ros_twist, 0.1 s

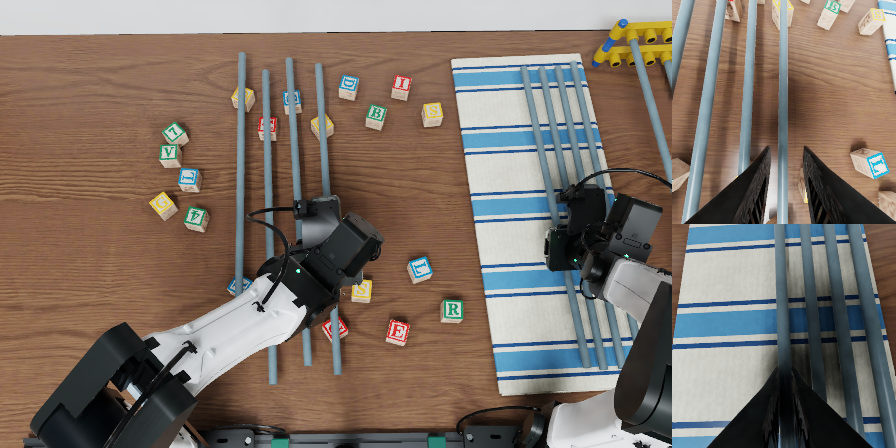R 335 -341 25, 57 3 -82, 4 -100 -1, 12. L 297 40 82, 57 -8 -82, 5 -99 13, 31. Camera 17 31 925, 35 0 -94, -1 -100 0

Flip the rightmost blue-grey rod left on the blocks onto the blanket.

right_twist: {linear: {x: 0.008, y: 0.010, z: 0.011}, angular: {x: 0.06, y: -0.08, z: 0.07}}
right_gripper: {position: 0.000}
left_twist: {linear: {x: -0.002, y: 0.005, z: -0.005}, angular: {x: 0.00, y: 0.00, z: 0.00}}
left_gripper: {position: 0.031}
